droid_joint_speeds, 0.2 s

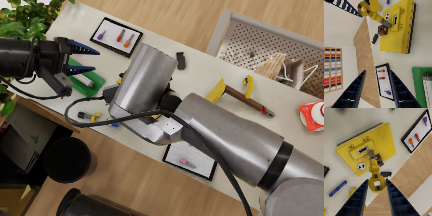R joints -107 -54 89 -106 100 -65 45, 460 -52 157, 40 11 -91, 71 59 38, 35. L joints -23 49 -5 -115 -105 -62 3, 459 134 152, 51 -66 -55, -58 22 -79, 48. Camera 228 -157 758, 27 10 -96, 35 -94 0

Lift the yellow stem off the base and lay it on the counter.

[0.74, -0.90, -0.13, -0.76, 0.15, 0.93, 1.05, 1.00, -0.76, -0.04, -0.76, 0.16, -0.42, -0.26, 0.79, 0.53]
